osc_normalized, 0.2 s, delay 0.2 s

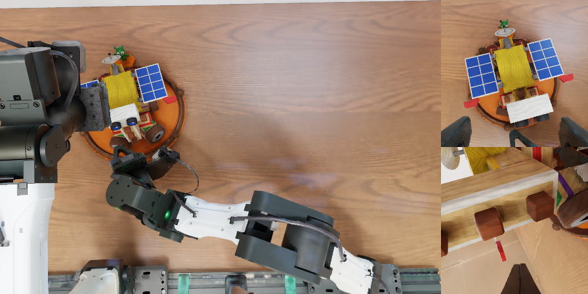R 280 256 121, 80 51 -32, -38 1 -93, 0. L 309 258 327, 66 0 -75, 1 -100 1, 61. Camera 23 33 887, 32 0 -95, -1 -100 0

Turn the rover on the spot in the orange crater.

[0.061, 0.042, 0.008, 0.000, 0.000, 0.000, 1.00, 0.000, 0.000, 0.000, 0.000, 0.000, 0.000, -0.32]
